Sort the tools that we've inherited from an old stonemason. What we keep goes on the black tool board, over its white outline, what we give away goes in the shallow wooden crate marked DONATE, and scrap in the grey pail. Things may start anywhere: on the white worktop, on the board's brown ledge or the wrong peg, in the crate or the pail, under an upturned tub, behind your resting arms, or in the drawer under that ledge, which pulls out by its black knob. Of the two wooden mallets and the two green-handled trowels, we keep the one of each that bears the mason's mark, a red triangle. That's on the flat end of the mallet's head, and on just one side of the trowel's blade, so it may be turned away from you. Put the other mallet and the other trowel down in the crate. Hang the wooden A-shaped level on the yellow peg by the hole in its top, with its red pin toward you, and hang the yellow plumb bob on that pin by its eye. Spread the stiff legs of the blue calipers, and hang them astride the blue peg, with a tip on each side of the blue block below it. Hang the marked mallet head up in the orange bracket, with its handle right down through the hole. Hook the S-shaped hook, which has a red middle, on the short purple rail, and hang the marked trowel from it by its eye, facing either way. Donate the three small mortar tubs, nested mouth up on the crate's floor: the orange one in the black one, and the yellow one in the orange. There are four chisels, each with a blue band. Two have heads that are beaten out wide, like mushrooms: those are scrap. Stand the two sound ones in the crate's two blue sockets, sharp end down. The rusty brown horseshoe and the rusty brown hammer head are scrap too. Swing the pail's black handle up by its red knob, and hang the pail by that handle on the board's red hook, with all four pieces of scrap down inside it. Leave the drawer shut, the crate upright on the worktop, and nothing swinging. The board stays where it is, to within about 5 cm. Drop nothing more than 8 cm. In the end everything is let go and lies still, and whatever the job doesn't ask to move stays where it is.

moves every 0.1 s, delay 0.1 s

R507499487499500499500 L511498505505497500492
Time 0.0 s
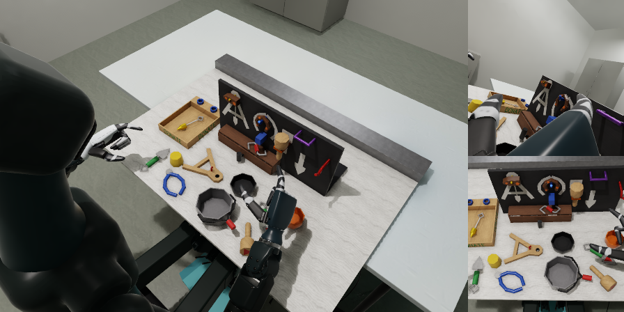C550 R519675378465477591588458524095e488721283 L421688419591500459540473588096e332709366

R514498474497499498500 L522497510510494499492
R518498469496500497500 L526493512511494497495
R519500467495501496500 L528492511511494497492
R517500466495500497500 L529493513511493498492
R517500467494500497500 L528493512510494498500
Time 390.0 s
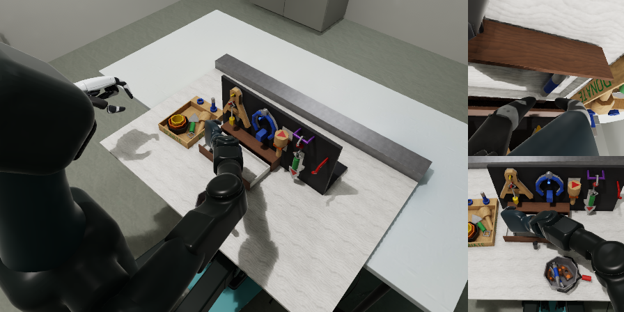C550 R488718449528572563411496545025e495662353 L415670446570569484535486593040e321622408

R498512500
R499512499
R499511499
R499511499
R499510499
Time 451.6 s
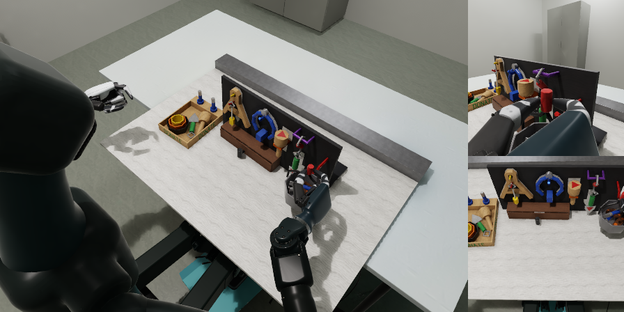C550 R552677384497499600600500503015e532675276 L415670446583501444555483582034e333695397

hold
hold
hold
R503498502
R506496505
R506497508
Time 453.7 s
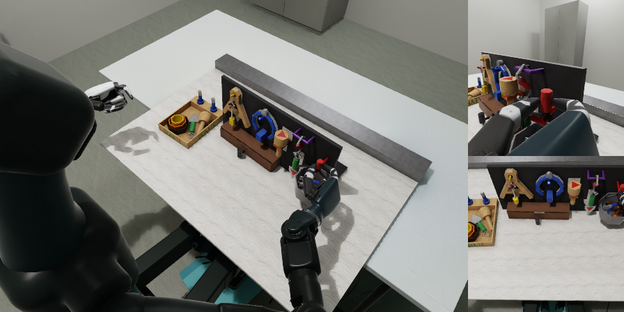C550 R560680392498499600600498502015e534671284 L415670446583501444555483582034e333695397

R498507501
R498506501
R498506501
R498506501
R498506501
R498506501
R498505501
R498504501
R498503501
R498503501
R498503501
R498503501
R498502501
R498502501
R498502501
R498502501
R498502501
R498502501
R499501501
R499501501
R498503501
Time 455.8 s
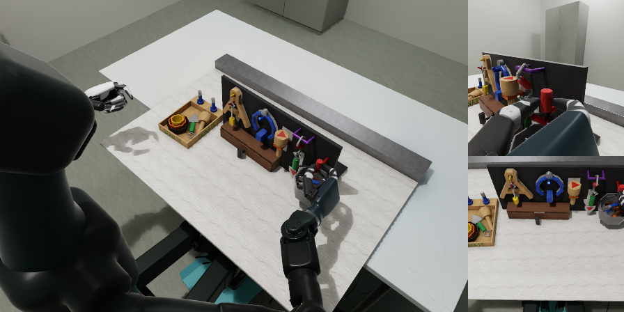C550 R560681392498498600600499502015e534672284 L415670446583501444555483582034e333695397

R497505501
R497505502
R497506502
R497506502
R497506502
R497505502
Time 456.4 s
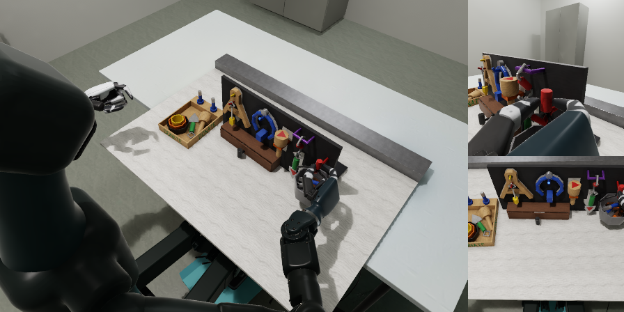C550 R560680392498497600600498502015e533673284 L415670446583501444555483582034e333695397

R497505501
R497505501
R497506501
R497505501
R497505501
R497505501
R497505501
R497505501
R497505501
R497505501
R497504501
R497503501
R497502501499499501514
R498503501499500501505
R498503501
R498502500
R499502500
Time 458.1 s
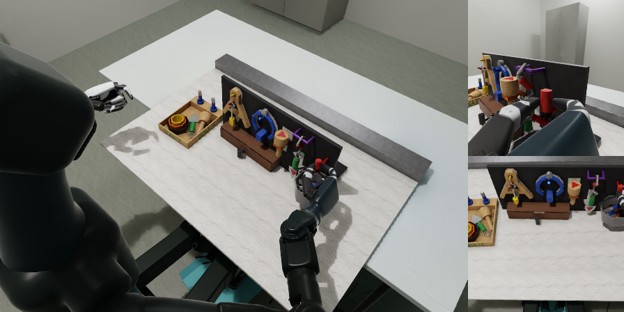C550 R560681392498498600600499502016e533673285 L415670446583501444555483582035e333695397

hold
R500501499499500500506
R500501499499500500506
hold
R501498499
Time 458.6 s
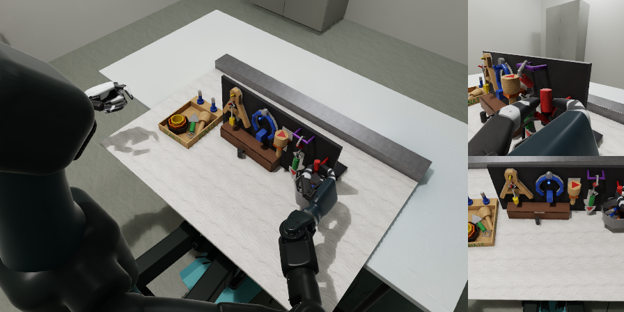C550 R559682393498499600600499502016e533673285 L415670446583501444555483582035e333695397

R502497499
R501497499501500499528
R501498499501500500528
R500499500501500500516
R500498500501500500505
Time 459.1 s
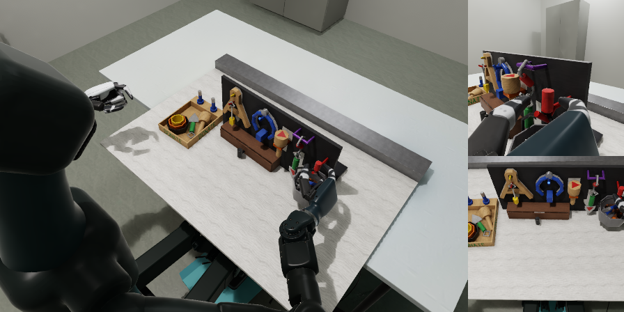C550 R559682393497499600600499503039e533673285 L415670446583501444555483582035e333695397

hold
hold
hold
hold
hold
